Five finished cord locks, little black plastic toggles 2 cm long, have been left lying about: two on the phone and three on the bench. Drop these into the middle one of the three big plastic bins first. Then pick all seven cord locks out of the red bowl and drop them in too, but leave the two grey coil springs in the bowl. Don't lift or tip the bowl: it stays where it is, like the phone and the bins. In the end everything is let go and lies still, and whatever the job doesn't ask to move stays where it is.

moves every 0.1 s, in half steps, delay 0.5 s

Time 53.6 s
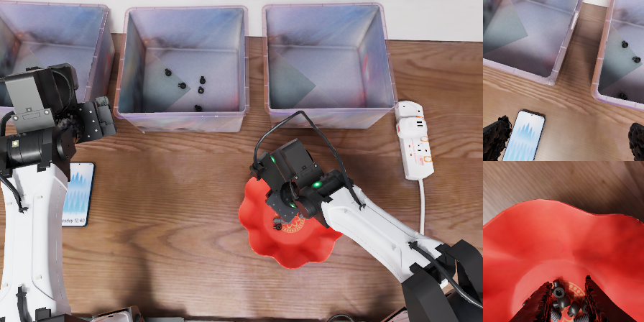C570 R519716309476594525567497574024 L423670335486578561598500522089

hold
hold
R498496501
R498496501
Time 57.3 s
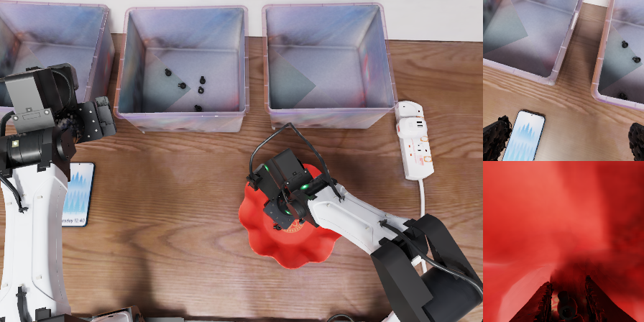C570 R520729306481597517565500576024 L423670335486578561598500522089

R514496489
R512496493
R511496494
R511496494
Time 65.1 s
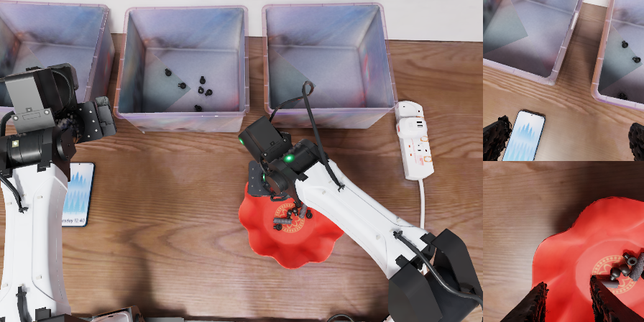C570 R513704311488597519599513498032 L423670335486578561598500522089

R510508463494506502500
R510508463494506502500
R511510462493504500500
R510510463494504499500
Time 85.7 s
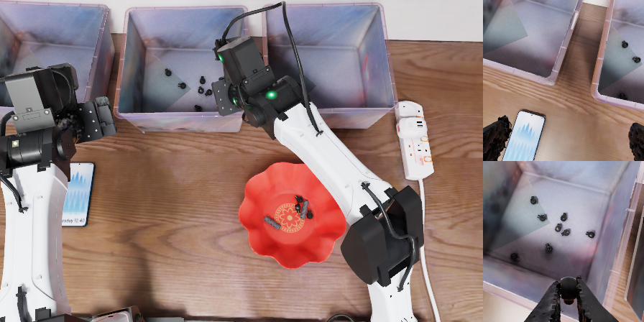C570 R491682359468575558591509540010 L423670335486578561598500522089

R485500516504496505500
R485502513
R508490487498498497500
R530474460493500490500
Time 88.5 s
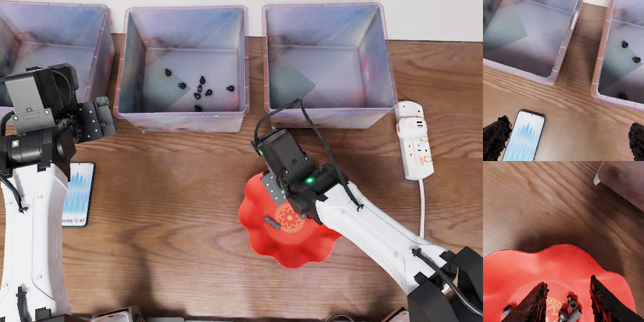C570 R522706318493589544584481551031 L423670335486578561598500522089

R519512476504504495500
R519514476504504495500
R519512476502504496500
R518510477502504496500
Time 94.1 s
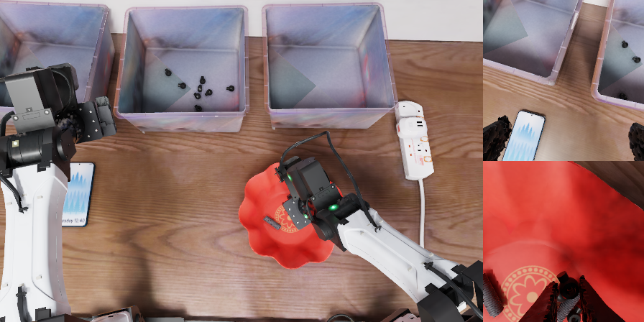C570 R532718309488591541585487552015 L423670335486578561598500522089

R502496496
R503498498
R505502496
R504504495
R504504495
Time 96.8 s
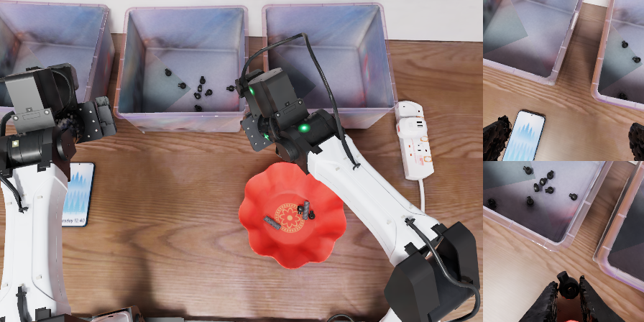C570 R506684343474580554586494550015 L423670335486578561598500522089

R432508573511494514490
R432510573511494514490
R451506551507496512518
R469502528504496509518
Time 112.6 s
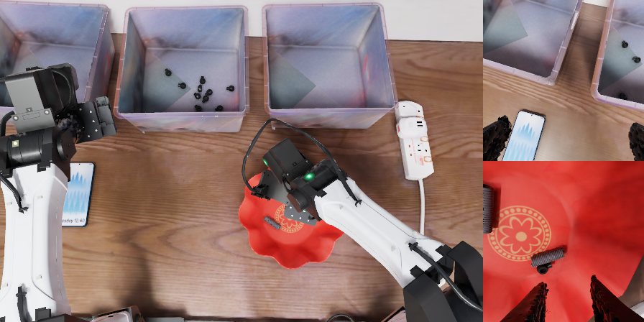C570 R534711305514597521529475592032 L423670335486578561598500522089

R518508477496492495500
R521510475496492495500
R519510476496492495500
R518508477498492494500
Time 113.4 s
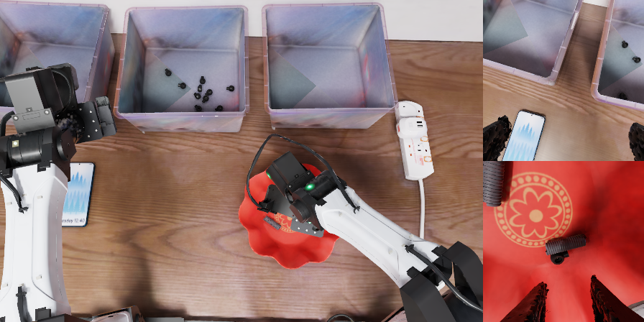C570 R539717299519597517524478595032 L423670335486578561598500522089

R509498488
R509498488
R508498491
R505500494
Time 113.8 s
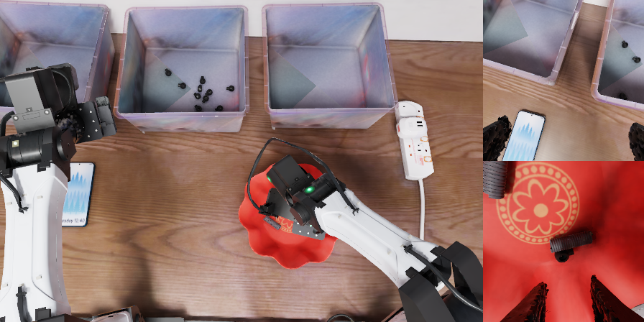C570 R539718298521596517523479595032 L423670335486578561598500522089

hold
hold
hold
hold
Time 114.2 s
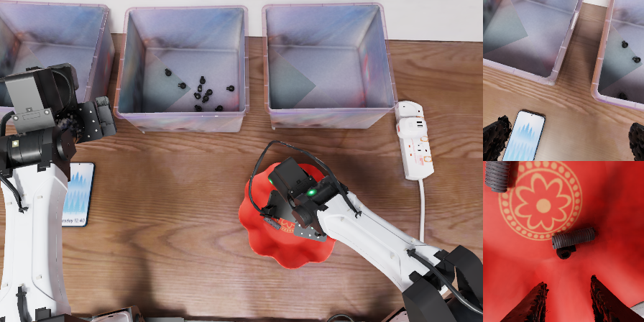C570 R540718297521596517522478595032 L423670335486578561598500522089

R501524504499508496500
R503548508500516490500
R506560505494516489500
R512562499492516489500
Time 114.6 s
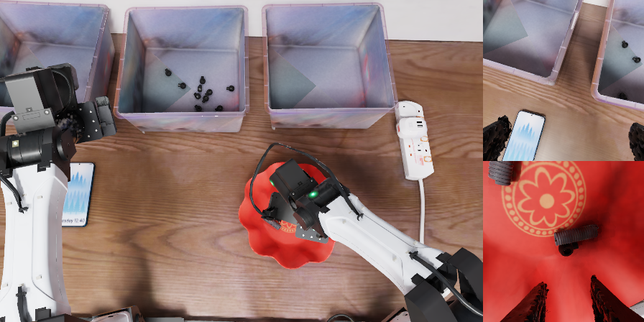C570 R541718296521596517521478595032 L423670335486578561598500522089

R510544500492512493500
R510536500494510495500
R509524498495508496500
R507518500495506496500
R506514498496506498500
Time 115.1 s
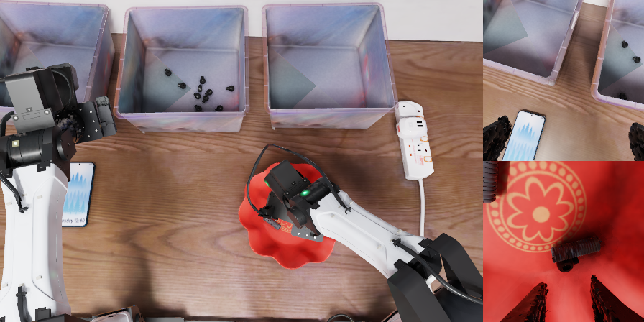C570 R540723298524596517523478595032 L423670335486578561598500522089

R506514498496506498500
R507512500496506498500
R507512500496506498500
R504510499498506497500
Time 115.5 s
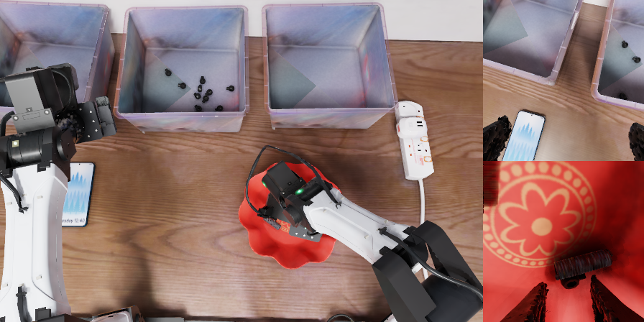C570 R540727298526595515524479595032 L423670335486578561598500522089

R503506500
R501502502500504500468
R500502503500502500468
R500500503500502500481
R500500503500500500481
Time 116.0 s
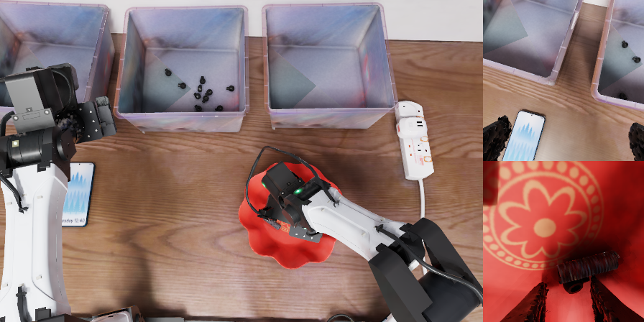C570 R541728297527595513524480595032 L423670335486578561598500522089

R500500503500500500481
R496452495508498504490
R494404489516496508490
R491408494517496510490
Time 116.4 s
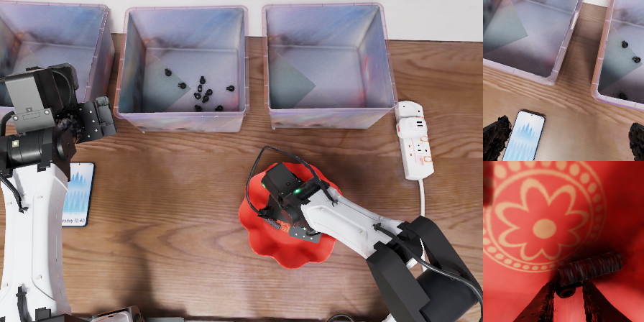C570 R541729297528595513526480594020 L423670335486578561598500522089

R485436506518498511490
R488474501508498504490
R490486497
R492486499504496502490
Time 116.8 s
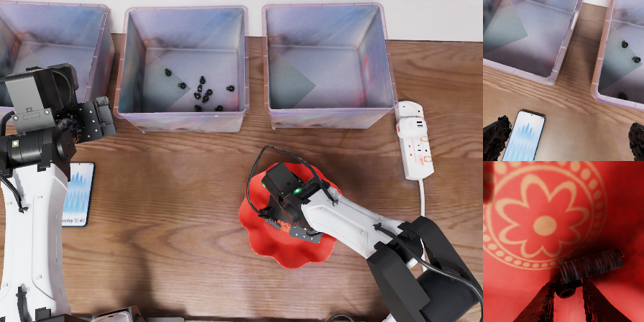C570 R542727296528595512526480594020 L423670335486578561598500522089

R490484500506496501490
R493486500504496502490
R494488502
R498490504
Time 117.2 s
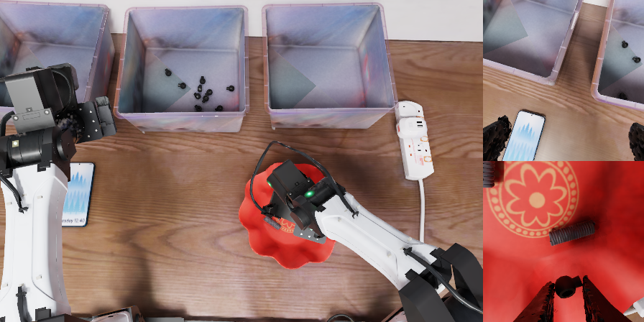C570 R542718297525595517528476593020 L423670335486578561598501522089

R498494501
R498496501
hold
hold
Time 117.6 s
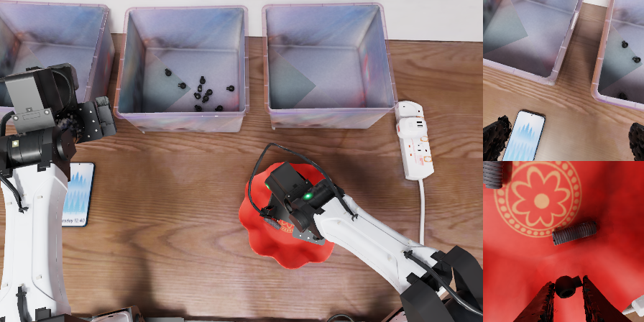C570 R541718296525595518527475593020 L423670335486578561598500522089

hold
hold
R475470531507506510490
R451440561514512519490
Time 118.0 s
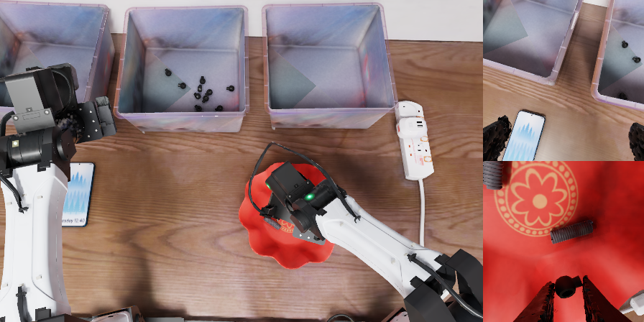C570 R541717296524595519527474593020 L423670335486578561598501522089

R433418584520518527490
R433420584517522530490
R432434580511524532490
R435442583509526533490
R433448587507528537490
R429452589508528541490
R435470580506526538490
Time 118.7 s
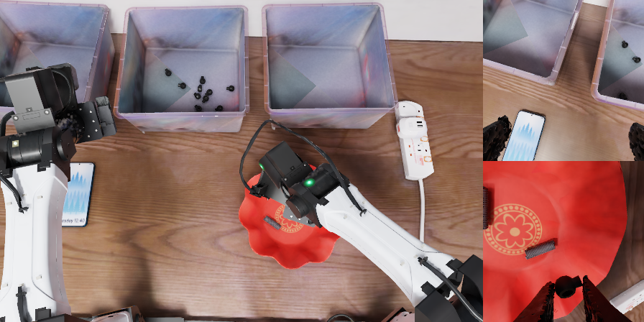C570 R534706305517594528531468589020 L423670335486578561598500522089

R444486569502524533490
R447498566502522533490
R448502571502522533490
R448506571501520534490
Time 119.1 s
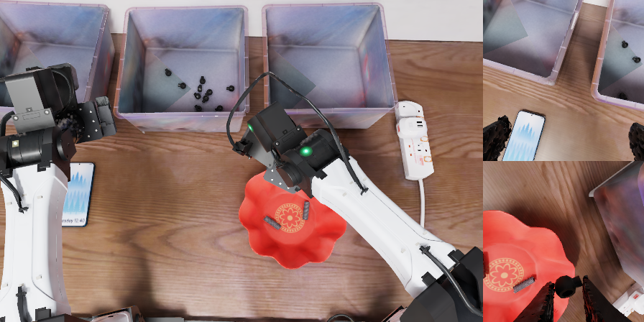C570 R520688322502592540547464581020 L423670335486578561598500522089

R447510574501520534490
R445518573501520534490
R445522573499520536490
R447528574499518536490
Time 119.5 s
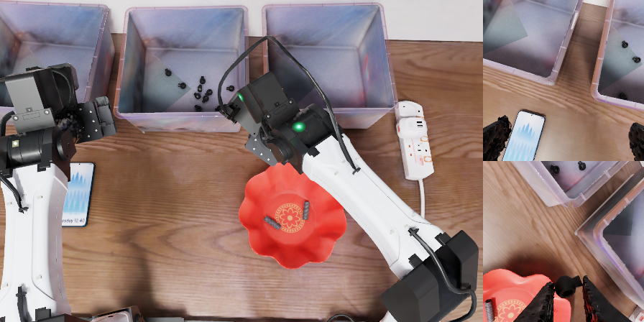C570 R511681334491588546560468573020 L423670335486578561598501522089

R447532574497518537490
R447536574497516537490
R447540574497516537490
R449544572496516535490
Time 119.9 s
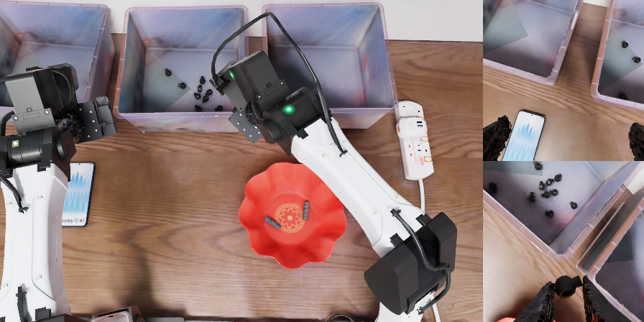C570 R501678345480583553571475566020 L423670335486578561598501522089

R451546571495514536490
R470544550492510526540
R489540528490508517540
R499532516492506509540
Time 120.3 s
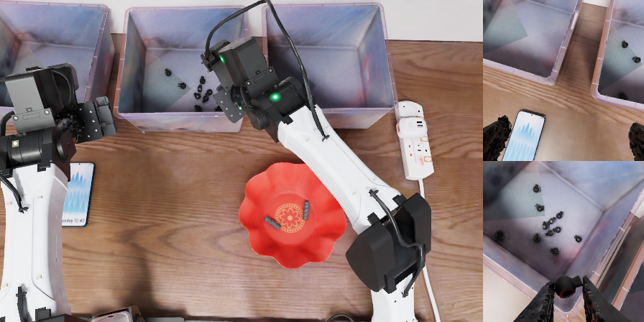C570 R492678357470575559579485560020 L423670335486578561598501522089

R501524514495504506531
R501526514495502506525
R502528513494502505509
R503528510494502502500
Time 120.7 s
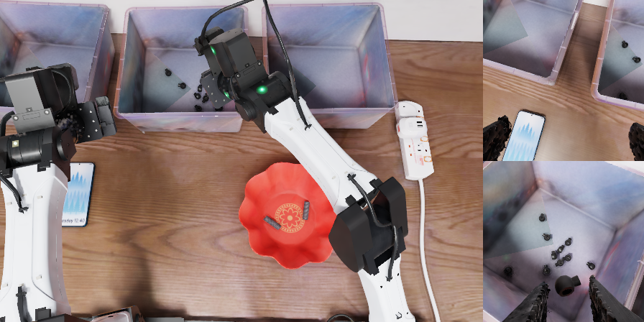C570 R485681365463569562583496555044 L423670335486578561598501522089

R502522506
R498510501
R509476468502498503500
R522448439505496504500
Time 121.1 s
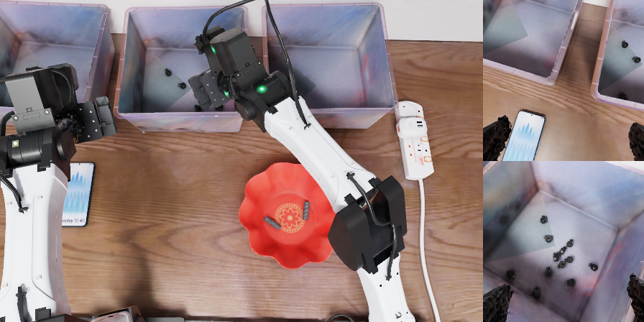C570 R484681366461569562584499554088 L423670335486578561598501522089

R536430407505496504500
R536394397512494509500
R536386394514494509500
R532400389513492508500
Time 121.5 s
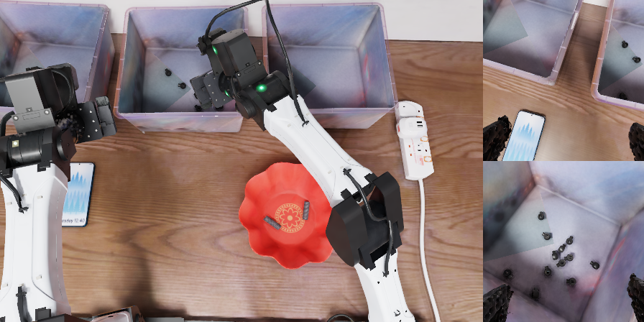C570 R484685367461570560584500554088 L423670335486578561598501522089

R517442418508494504500
R505476449503494500500
R500502473
R499512476
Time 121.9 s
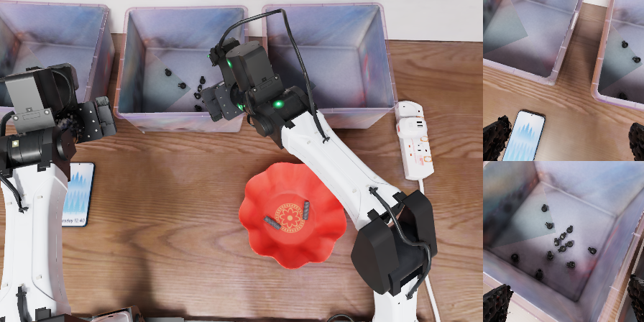C570 R490680358460569561584501554088 L423670335486578561598501522089

R501508477
R501508477
R499500481
R500490487
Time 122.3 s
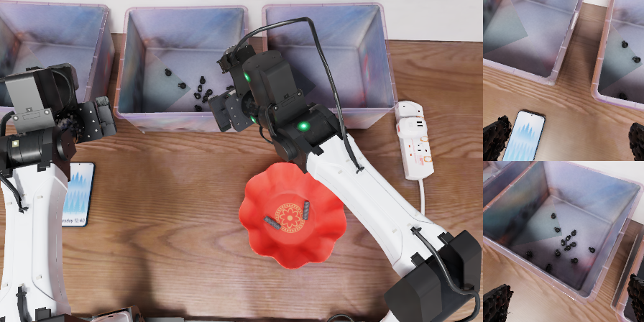C570 R494665347456562564583501556088 L423670335486578561598501522089

R502486493
R503492498
hold
R500506500
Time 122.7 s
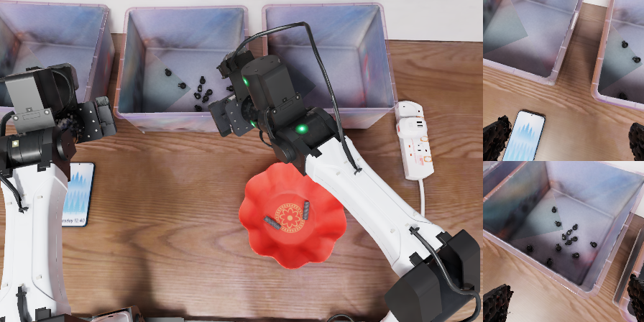C570 R494669345456565563583501556088 L423670335486578561598501522089

R500506500
R500506500
R500506500
R500504500
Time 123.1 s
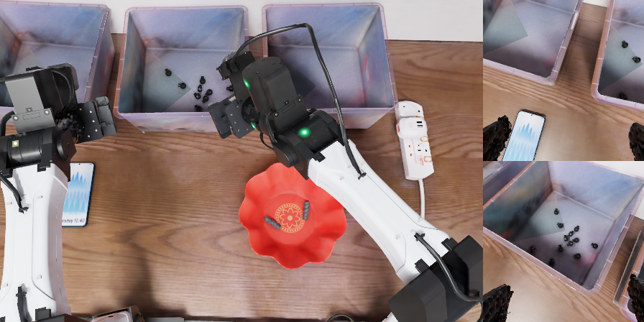C570 R494666344455563563582501557088 L423670335486578561598501522089

hold
hold
hold
hold
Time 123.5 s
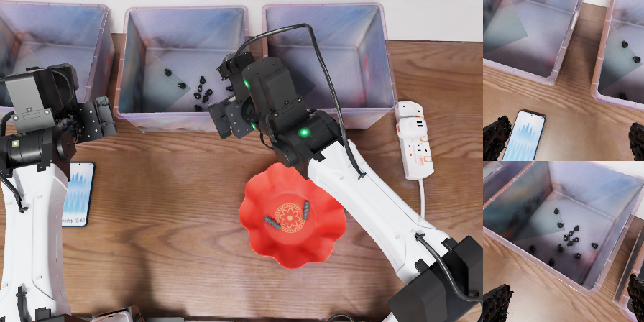C570 R494666344455563563582501557088 L423670335486578561598501522089

hold
hold
hold
hold
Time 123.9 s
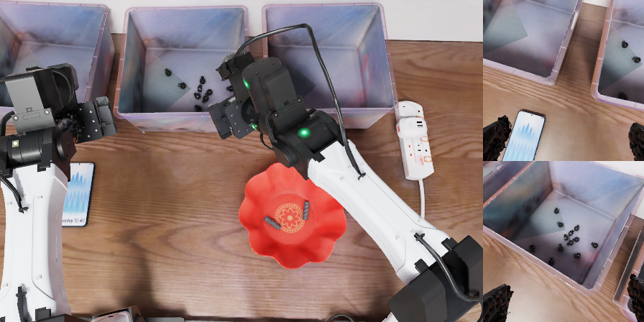C570 R494666344455564563582501557088 L423670335486578561598501522089

hold
hold
hold
hold
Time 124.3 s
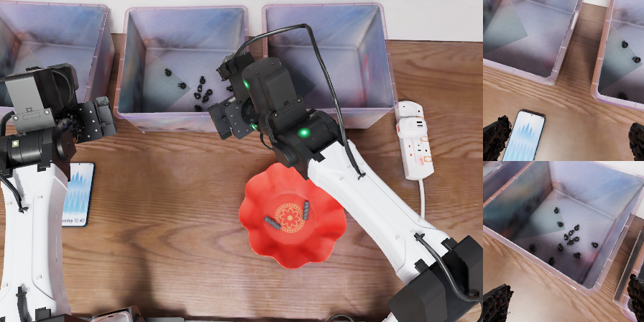C570 R494667344455564563582501557088 L423670335486578561598501522089

done
